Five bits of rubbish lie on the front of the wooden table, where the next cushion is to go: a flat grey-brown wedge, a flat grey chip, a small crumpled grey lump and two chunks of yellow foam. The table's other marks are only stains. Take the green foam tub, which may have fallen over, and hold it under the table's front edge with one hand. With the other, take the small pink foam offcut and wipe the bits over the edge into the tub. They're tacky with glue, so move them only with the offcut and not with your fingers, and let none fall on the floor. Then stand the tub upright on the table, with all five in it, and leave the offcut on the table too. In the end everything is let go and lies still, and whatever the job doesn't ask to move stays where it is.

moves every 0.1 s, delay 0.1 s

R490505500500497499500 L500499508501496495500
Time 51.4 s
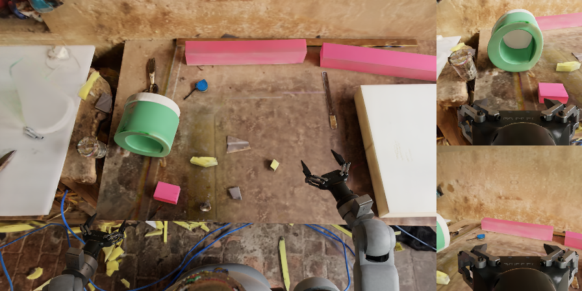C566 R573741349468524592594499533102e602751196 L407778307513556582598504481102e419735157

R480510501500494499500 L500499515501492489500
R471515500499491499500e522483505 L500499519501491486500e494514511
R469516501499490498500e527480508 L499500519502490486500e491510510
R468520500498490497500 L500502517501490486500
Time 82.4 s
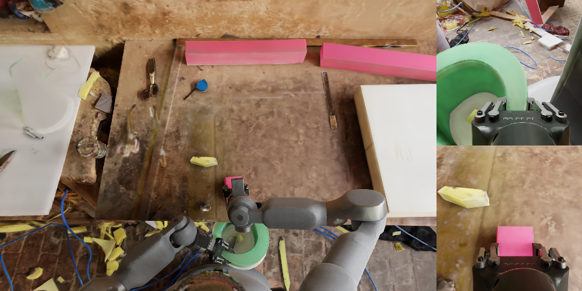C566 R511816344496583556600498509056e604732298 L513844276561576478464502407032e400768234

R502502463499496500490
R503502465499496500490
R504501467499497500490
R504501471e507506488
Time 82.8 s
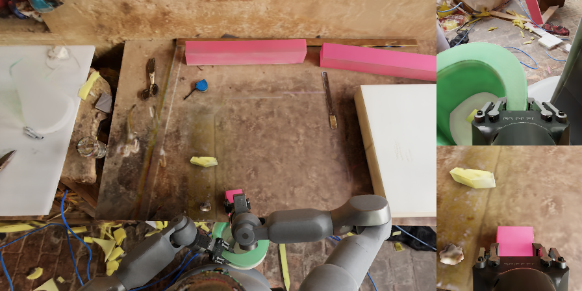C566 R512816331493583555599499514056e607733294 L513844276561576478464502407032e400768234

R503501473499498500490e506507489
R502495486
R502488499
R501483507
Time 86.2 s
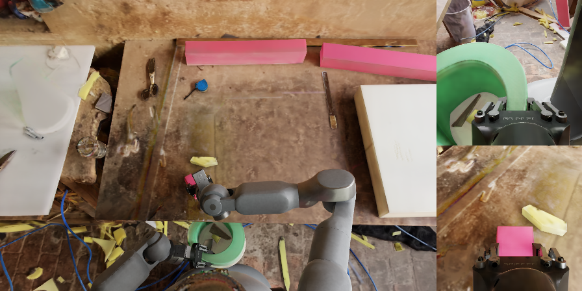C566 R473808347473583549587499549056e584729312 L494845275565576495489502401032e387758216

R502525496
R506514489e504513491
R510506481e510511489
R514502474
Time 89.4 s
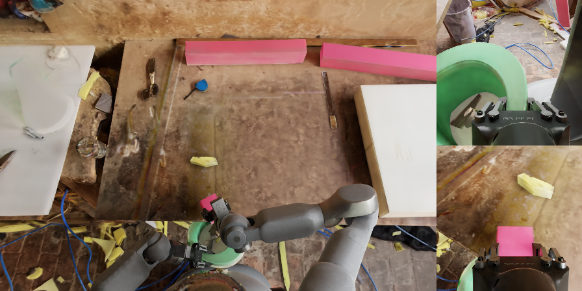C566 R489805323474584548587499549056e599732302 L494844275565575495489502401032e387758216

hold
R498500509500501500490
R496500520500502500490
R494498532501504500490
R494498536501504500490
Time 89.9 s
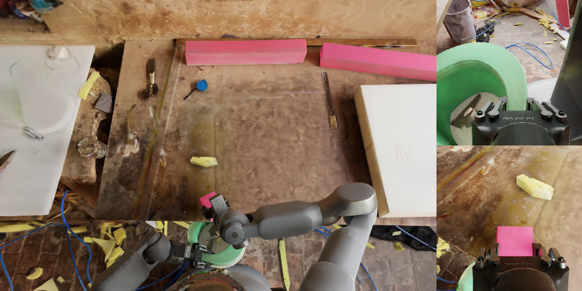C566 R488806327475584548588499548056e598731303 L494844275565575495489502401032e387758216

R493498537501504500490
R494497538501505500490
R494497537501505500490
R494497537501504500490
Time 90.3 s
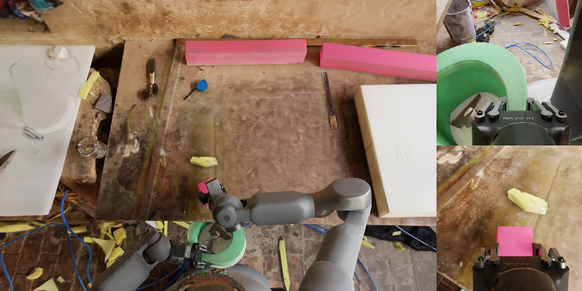C566 R485806340478584550590499543056e593730307 L494844275565575495489502401032e387758216

R494498537501504500490
R494498537501505500490
R494498536500505500490
R494497536500504500490
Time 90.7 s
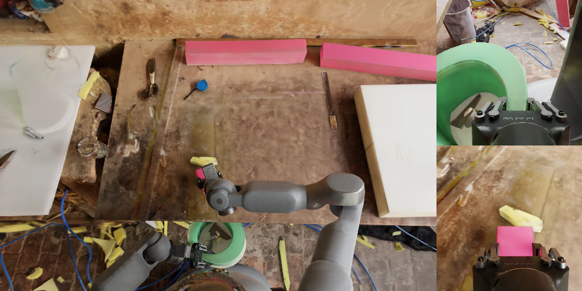C566 R483806354481584551593498537056e588730310 L494844275565575495489502401032e387758216

R494497538501504500490e486503505
R494497537501505500490e485503505
R494499535500505501490
R494499535500504500490
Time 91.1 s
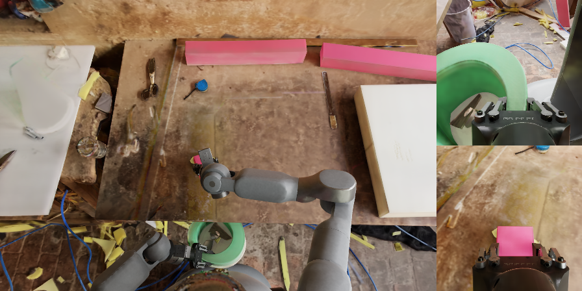C566 R480805367484584552595498532056e582730312 L494844275565575495489502401032e387758216

R495497537501505500490
R494497536501505500490
R494498536500505500490
R494497537500505500490
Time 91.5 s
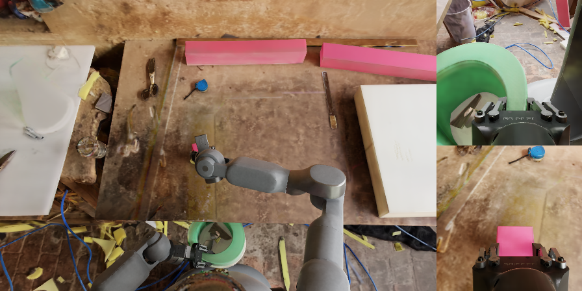C566 R478806381487584553596498527056e575729315 L494844275565575495489502401032e387758216

R495499536501504500490
R495502535501504500490
R498515524500504500490
R499524515500503500490
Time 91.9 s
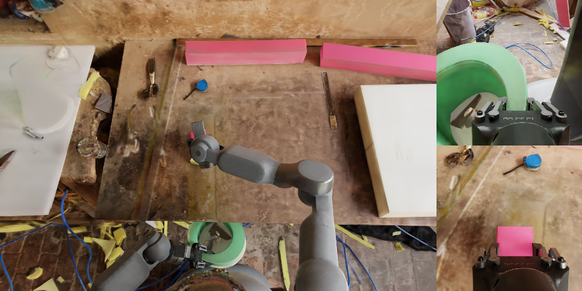C566 R475807394489584554598498522056e567728317 L494844275565575495489502401032e387758216

R502528504
R502526498
R503514488
R504505478
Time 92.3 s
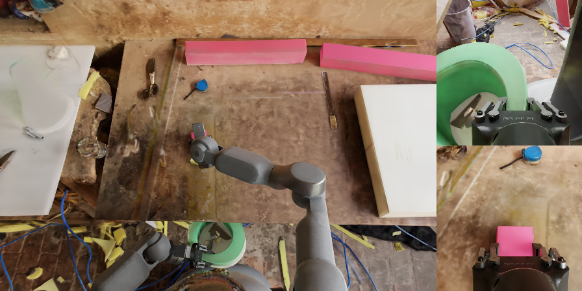C566 R475816395490584554598498520056e564731317 L494844275565575495489502401032e387758216

R506501471
R506501467
R506501465
R505501465
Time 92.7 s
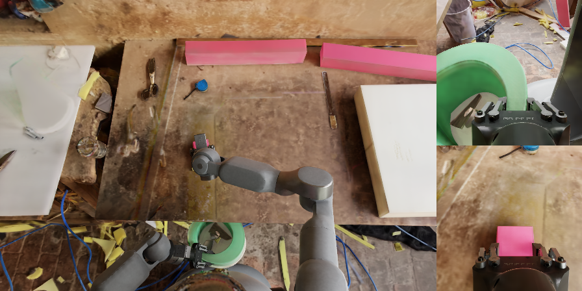C566 R478816384491584554598498520056e570734314 L494844275565575495489502401032e387758216

R506501465
R506501465
R507501466e515511488
R507501466e515512488
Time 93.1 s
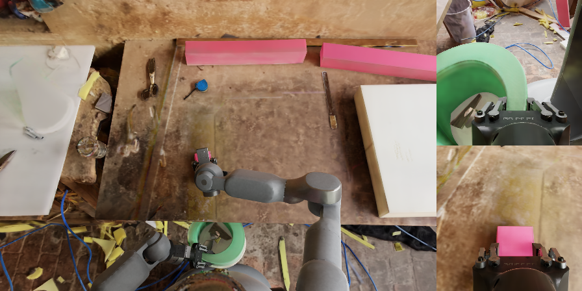C566 R480816371491584554598498520056e576736311 L494844275565575495489502401032e387758216

R506501466
R506501465
R507501465
R506501465
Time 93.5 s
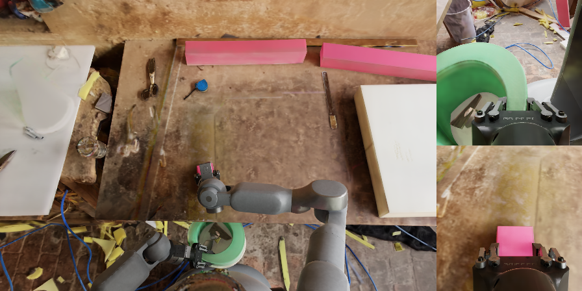C566 R483816357491584554598498520056e581740307 L494844275565575495489502401032e387758216

R506501466
R507501466
R507501467
R506501468
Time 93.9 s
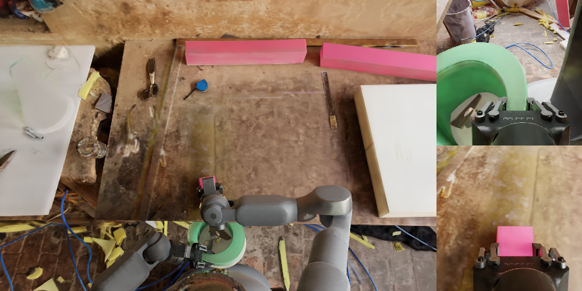C566 R486816344491583554598498520056e585742304 L494844275565575495489502401032e387758216

R506501470
R506501471
R506501471
R506501471
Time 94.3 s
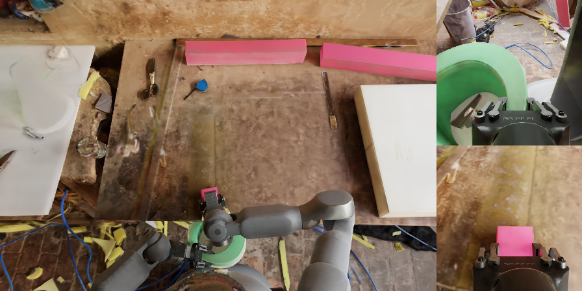C566 R488816333490583554598498520056e587744301 L494844275565575495489502401032e387758216

R506502474
R505502477e502499500
R504495489e501493505
R502487501
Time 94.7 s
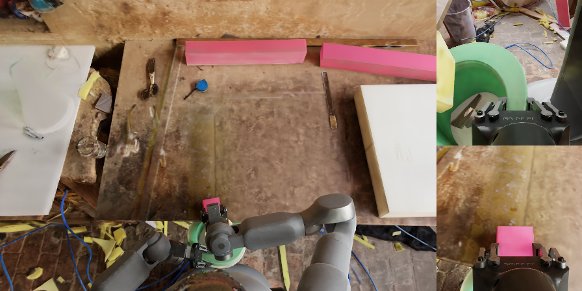C566 R490816323490584554598499520056e588745299 L494844275565575495489502401032e387758216

R501478509
R500473511
R500476510
R500482509e499480515
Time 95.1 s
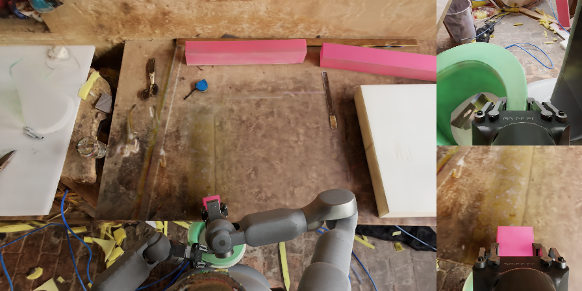C566 R490809325490584553598498520056e588742302 L494844275565575495489502401032e387758216

R501491506
R500496503
hold
hold
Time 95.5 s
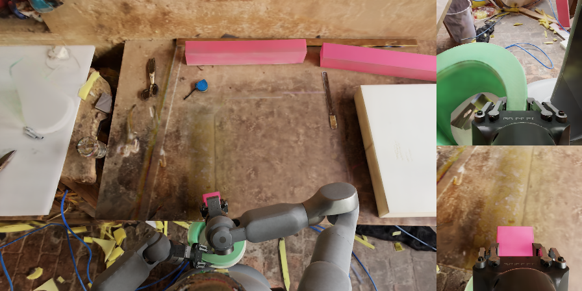C566 R490805326490584554598498520056e588737305 L494844275565575495489502401032e386757216

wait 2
R509500504 L491501494500504500490
R517501508500498500490 L481501489500508500490
R526501512 L471502486500511501490
R529501514501498500490e532476494 L469503485500512501490
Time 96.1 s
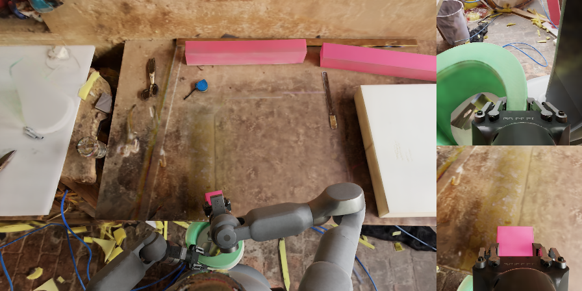C566 R494805328489584553598499522056e593735304 L489844272565575490481503402032e383755217

R530501514501497500490e532474492 L468503484500513501490
R532501514 L468503483500513500490
R531501514500498499490 L467503483500513500490
R530501514500497500490 L467503483499513501490
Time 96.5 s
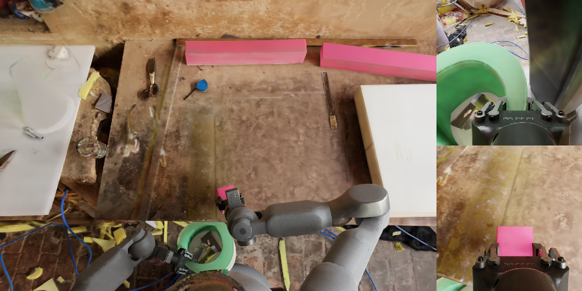C566 R505806333487584553597499526056e606726300 L476844265562575478463504407032e377748220

R530503514 L469498484499512501490
R530507513500499499490 L469494486500511501490
R522513510 L472485488500507501490
R517518509500499499490 L477476491500504500490
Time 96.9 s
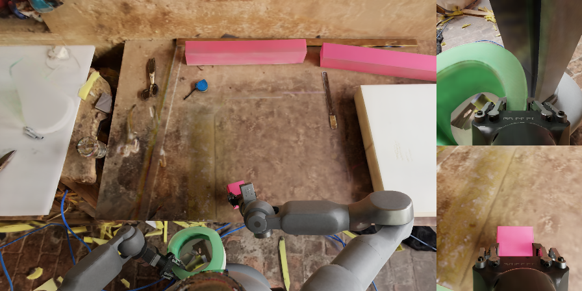C566 R515808338485583553596499529056e615720294 L463843259557576468448503414032e372741221

R511516504 L483479493500503500490
R509515501 L488476496500500500490e489479495
R504513500e501509495 L490469497e487473494
R502514499e500510495 L488466499500498500490
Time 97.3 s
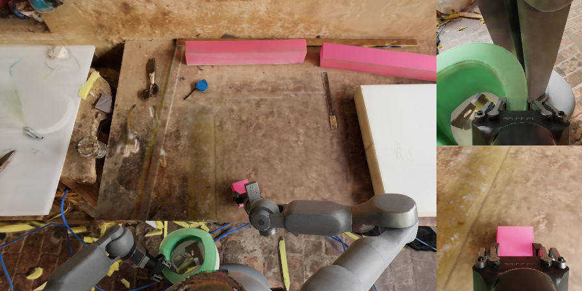C566 R519813340485583553595498530056e617720292 L456833257556576467447503415032e366731220

R501509500 L493478499
R500504501500500500540 L493478499500498500490
R500500501500500500540 L492470498500497500490
R500500500500500501535 L488466500501497501490
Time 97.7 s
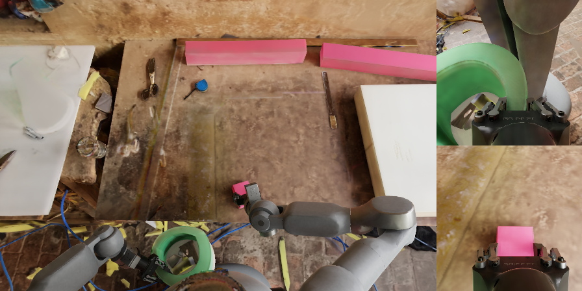C566 R519816340485584553595498530069e617722291 L453821256558575469450502414032e360718220

R500500500500500501516 L494477498
L493478497500499500490
L492470497499497499490
L487466499500498500490
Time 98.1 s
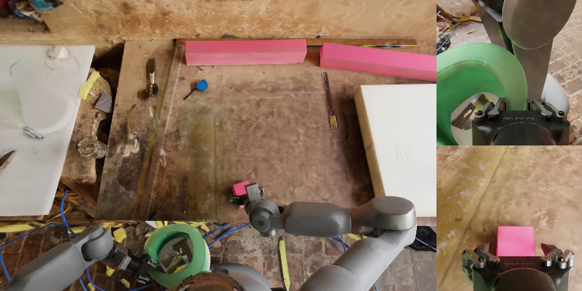C566 R519816340484584552595499531094e617722290 L449810256559575471453503412032e357698225

L492478498
L493479496499499501490
L492471497499497500490e515435522
L487467498501497501490e521429519
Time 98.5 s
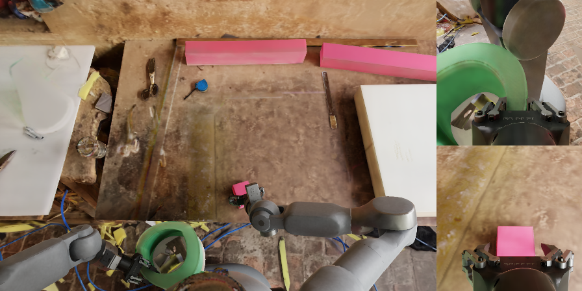C566 R519816340484584552595499530094e617722290 L445799256560575473456503410032e358675232

L491479495
R501495497 L493479501499498500490
R502490494 L492472508499497499490
R502488493 L488471511500497501490
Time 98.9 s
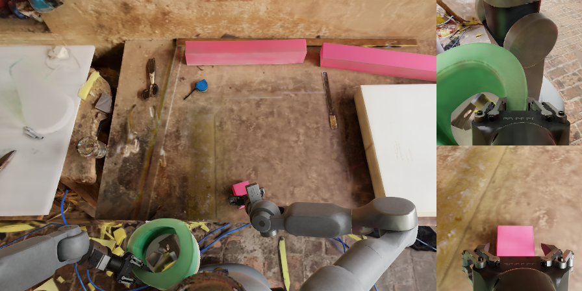C566 R520815339484584552595499530094e618721289 L442787257561575475460503409032e365655236

R504478491 L491479516
R508470488 L494486523
R505474491 L495493522e495507494
R508474495 L496499522e491515495
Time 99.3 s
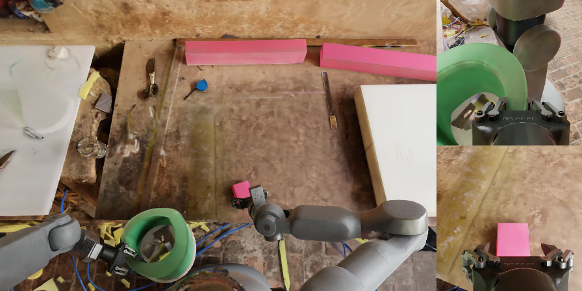C566 R522807335484584552595499530094e622718286 L439779263561575476461502408032e369647236

R513470496 L499500526
R513470499e514489482 L497500525501499500490
R513470499e514490480 L497501527
R515469497 L498502532e488528505
